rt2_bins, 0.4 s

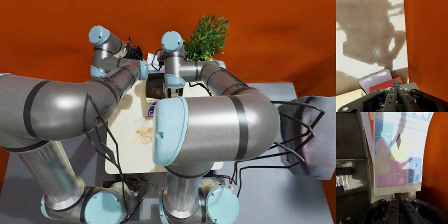R 625 -103 54, 26 -21 -94, 95 -10 29, 0. L 653 90 48, 17 -47 -87, 95 -17 28, 0. Camera 109 -3 871, 31 -3 -95, -4 -100 2

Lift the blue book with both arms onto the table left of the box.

0 136 129 133 126 128 143 255 125 129 133 129 128 144 254
